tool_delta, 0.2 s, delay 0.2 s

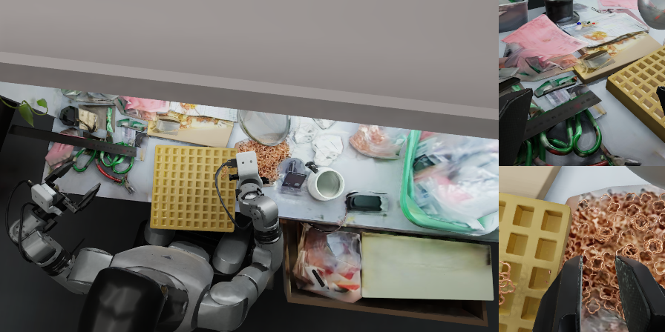R -8 950 68, -9 80 60, 99 0 14, 21. L -407 837 33, 62 27 74, 77 -4 -63, 82. Camera 1011, 0 100 7, 100 0 0

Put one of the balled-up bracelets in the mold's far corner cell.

R492498513501500500500 L500500500
